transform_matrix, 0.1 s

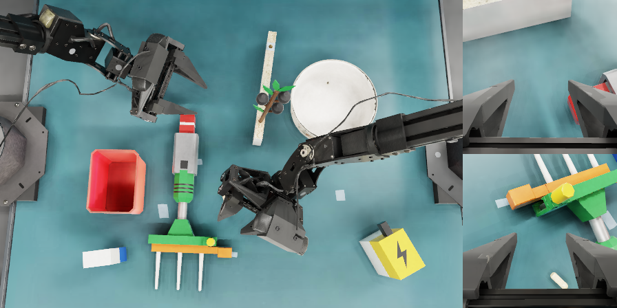R -134 2 57, -47 57 -67, 43 81 39, 46. L 105 81 55, -22 -79 -57, -93 34 -11, 49. Camera -158 7 791, 20 0 -98, 1 -100 0
right matrix: -0.770 0.431 -0.470 -0.134 0.107 0.814 0.571 0.002 0.628 0.390 -0.673 0.057; gripper: 0.046
left matrix: -0.278 -0.934 -0.223 0.105 -0.509 0.340 -0.791 0.081 0.815 -0.106 -0.570 0.055; gripper: 0.049

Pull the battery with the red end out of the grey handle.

right matrix: -0.849 0.277 -0.450 -0.125 -0.005 0.848 0.530 0.044 0.529 0.452 -0.718 0.064
left matrix: -0.422 -0.840 -0.341 0.106 -0.456 0.521 -0.722 0.080 0.784 -0.149 -0.603 0.068; gripper: 0.048
